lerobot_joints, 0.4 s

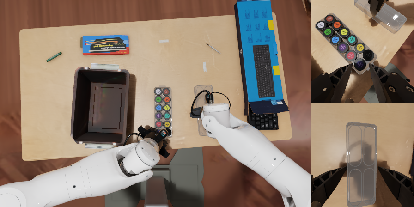R joints -11 -52 -19 -79 136 40 -53, 481 -216 27, 16 -14 -98, 9 -98 16, 83. L joints 13 -58 18 -104 -111 37 38, 389 -7 58, 25 -26 -93, -71 -71 1, 39. Camera 444 18 875, 9 -1 -100, 0 -100 1
{"right_j1.pos": -11.1, "right_j2.pos": -52.2, "right_j3.pos": -19.1, "right_j4.pos": -78.5, "right_j5.pos": 136.1, "right_j6.pos": 39.6, "right_j7.pos": -53.0, "right_grip.pos": 100, "left_j1.pos": 12.6, "left_j2.pos": -58.2, "left_j3.pos": 18.0, "left_j4.pos": -103.7, "left_j5.pos": -111.0, "left_j6.pos": 37.3, "left_j7.pos": 38.2, "left_grip.pos": 47}

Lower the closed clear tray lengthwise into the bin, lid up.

{"right_j1.pos": -11.9, "right_j2.pos": -48.5, "right_j3.pos": -18.5, "right_j4.pos": -77.6, "right_j5.pos": 132.1, "right_j6.pos": 41.7, "right_j7.pos": -43.0, "right_grip.pos": 99, "left_j1.pos": 3.2, "left_j2.pos": -42.5, "left_j3.pos": 15.4, "left_j4.pos": -114.5, "left_j5.pos": -108.9, "left_j6.pos": 45.2, "left_j7.pos": 30.3, "left_grip.pos": 60}
